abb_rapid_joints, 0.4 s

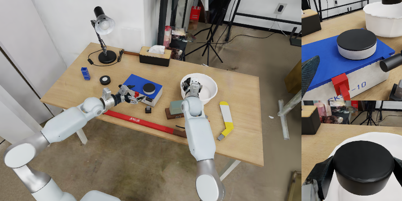R joints -112 -63 90 57 133 -30 22, 835 -211 144, 92 7 -38, 8 -100 0, 70. L joints 90 55 -66 -88 -135 11 10, 682 72 135, 77 -58 -26, -60 -80 -1, 99. Camera 30 -184 952, 58 17 -79, 28 -96 0
T_ROB_R: MoveAbsJ [-111.8,-63.1,89.9,56.5,132.8,-30.5,21.9], vmax, fine, tool0;
T_ROB_R: g_MoveTo 70.3;
T_ROB_L: MoveAbsJ [90.1,55.0,-65.6,-88.2,-134.9,10.8,10.4], vmax, fine, tool0;
T_ROB_L: g_MoveTo 99.0;

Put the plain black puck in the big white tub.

T_ROB_R: MoveAbsJ [-115.5,-67.4,84.4,45.4,133.6,-33.3,14.3], vmax, fine, tool0;
T_ROB_R: g_MoveTo 28.9;
T_ROB_L: MoveAbsJ [91.5,55.9,-66.8,-87.0,-135.3,11.3,9.8], vmax, fine, tool0;
